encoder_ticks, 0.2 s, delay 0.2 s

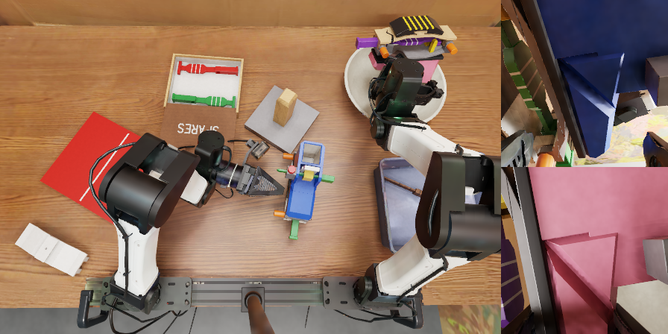R joints -4 108 58 28 16 97, 524 -331 161, 87 -33 -35, -33 13 -94, 45. L joints -26 124 37 64 82 -57, 228 -47 91, -31 -95 -4, -18 2 98, 66. Camera 55 23 816, 30 -1 -95, 0 -100 1
2006,3281,2708,2365,2235,3149,45,1757,3462,2471,2778,2982,1402,66

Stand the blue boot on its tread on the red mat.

2007,3284,2703,2354,2235,3135,0,1757,3462,2471,2778,2982,1402,66
